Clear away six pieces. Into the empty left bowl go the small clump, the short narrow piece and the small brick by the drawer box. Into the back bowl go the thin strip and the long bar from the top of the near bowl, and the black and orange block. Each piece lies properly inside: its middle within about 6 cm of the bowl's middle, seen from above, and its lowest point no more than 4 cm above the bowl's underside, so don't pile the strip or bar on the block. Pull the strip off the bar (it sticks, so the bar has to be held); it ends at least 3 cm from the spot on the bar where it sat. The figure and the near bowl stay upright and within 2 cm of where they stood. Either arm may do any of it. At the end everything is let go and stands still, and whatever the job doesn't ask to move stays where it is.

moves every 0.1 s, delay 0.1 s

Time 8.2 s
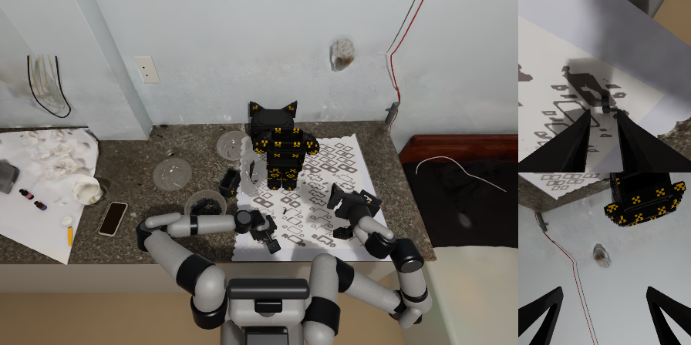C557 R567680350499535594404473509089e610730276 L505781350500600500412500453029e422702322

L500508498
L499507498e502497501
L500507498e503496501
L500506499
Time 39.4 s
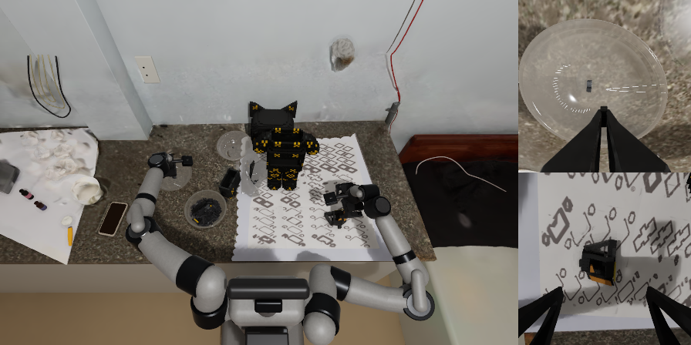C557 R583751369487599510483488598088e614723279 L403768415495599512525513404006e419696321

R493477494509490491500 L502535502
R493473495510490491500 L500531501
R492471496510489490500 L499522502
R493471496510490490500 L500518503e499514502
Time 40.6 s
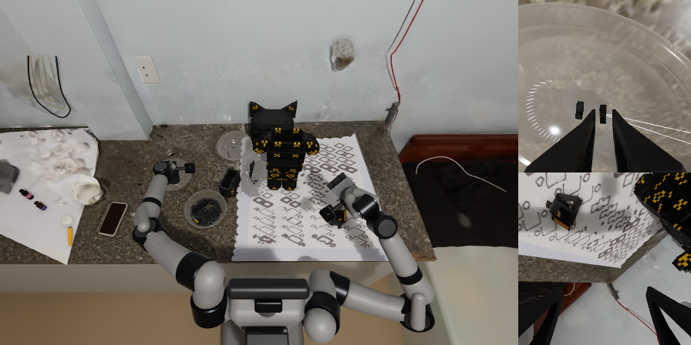C557 R574712364510580560433461563088e612722272 L404778416496599513525513404018e420703323

R494472490513490491500 L496459502
R494472489513490491500 L496466501
R494472488514490490500 L497482499
R494472488514491491500 L498494499
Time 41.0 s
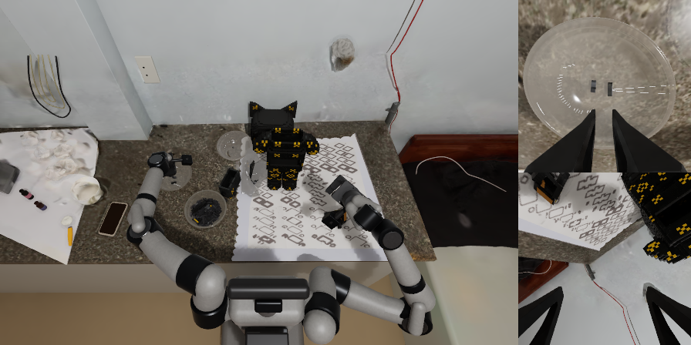C557 R572700360510566574419461545088e612724270 L403765417496599514525515404018e419697321

R494472487514491491500
R494473487513490491500
R498483492508494495500
R499484493508496496500
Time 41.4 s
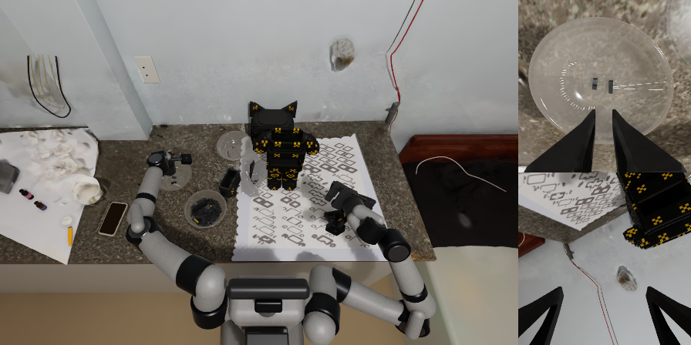C557 R569692356507554584411465529088e611725269 L403765417495599514525515404018e419697321

R497482491509495495500
R497480491509495494500
R500487495506497497500
R500490495505498498500
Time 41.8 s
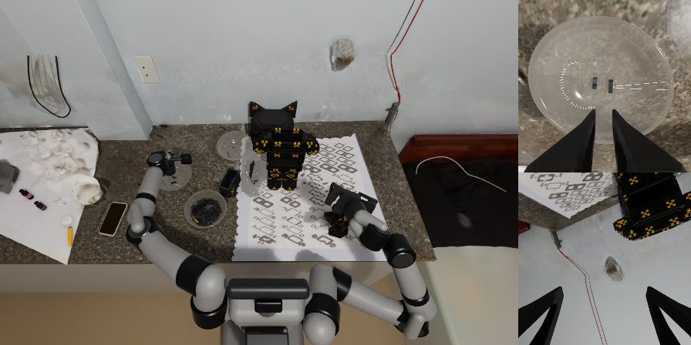C557 R567687353503545589407469519088e611726269 L403765416495599514526515404018e419697321

R501490495505498497500
R501488495505498497500
R502489496505499498500
R501490496505499498500e500504506
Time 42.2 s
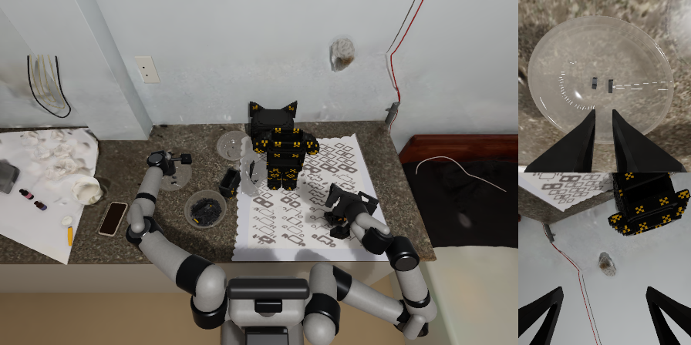C557 R567684352500541591405471513088e611726269 L403765416495599514526514404018e419697321

R501491497505499497500e500504506
R500493497504498497500
R500495497503499498500
R502497499
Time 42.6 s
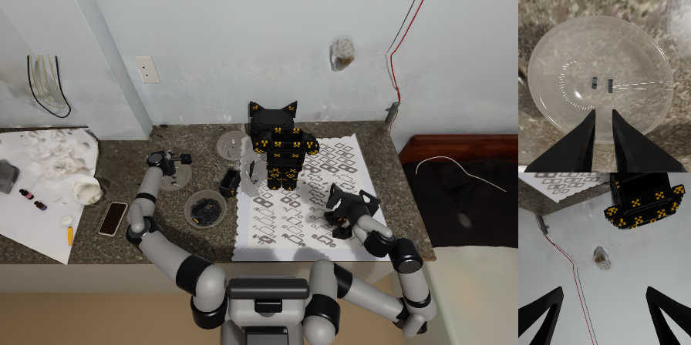C557 R566681350498537593404473509088e611727270 L403765416495599514526514404018e419697321

R502498499
R502498499
R502498499
R501498499
R501498499
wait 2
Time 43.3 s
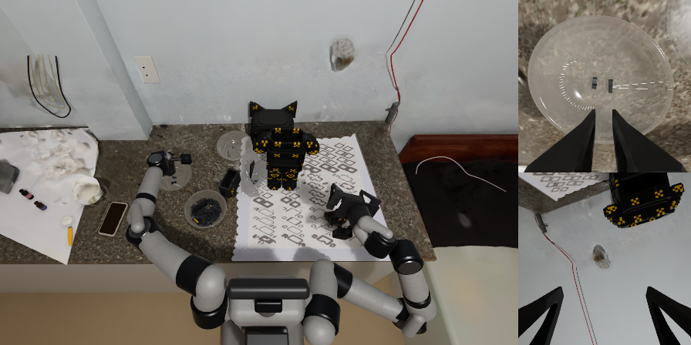C557 R566680350498535594404473509088e611727270 L403765416495599514526514404018e419697321

hold
hold
L506497498499507504511
L512494495498514508511
L516490496499517509517
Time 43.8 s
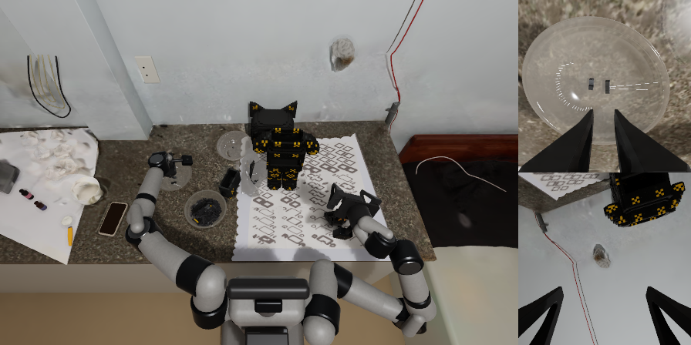C557 R566680350499535594404473509088e611727270 L405766414492599511518513402028e418695319

L515485498500518509512
L512486497499518509517
L513489496499518509512
L515489496499518509517
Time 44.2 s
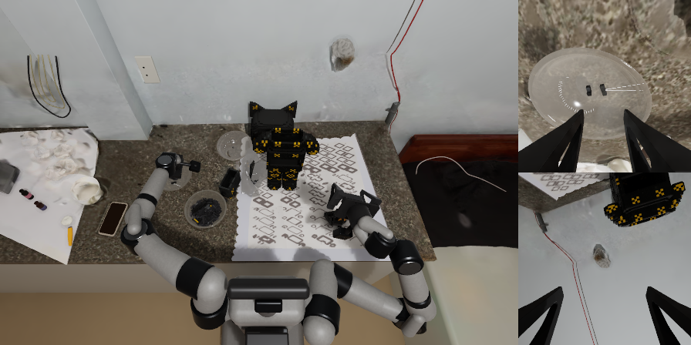C557 R566680350499535594404473509088e611727270 L410762413484598512495512401046e417692317

L515489496499518509511
L515488497500517509517
L514489496500517509512
L515490496499518509517
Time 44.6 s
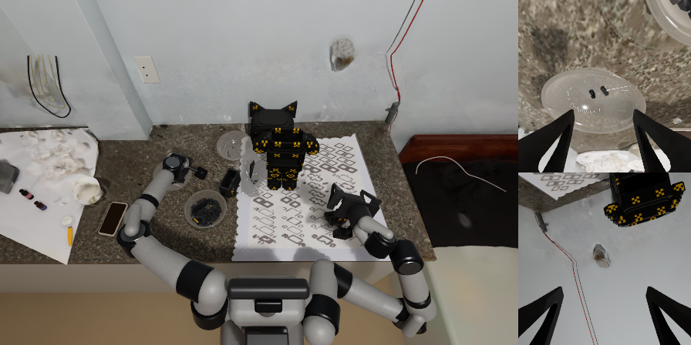C557 R566680350499535594404473509088e611727270 L417760410475596515471507405067e417688314

L515490497499518509511
L516491497499518509515
L516492496499518509510
L516493496496517510506
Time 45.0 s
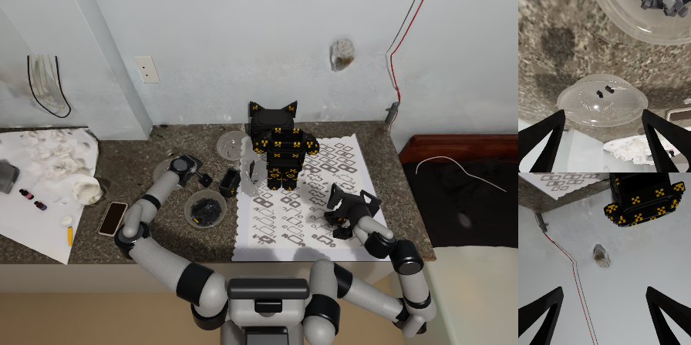C557 R566680350499535594404473509088e611727270 L424757408467592520445499416089e417685312

L516493496495516510500
L518493497494516511500e503500504
L522495497494517511500e504500506
L522497497494516510500
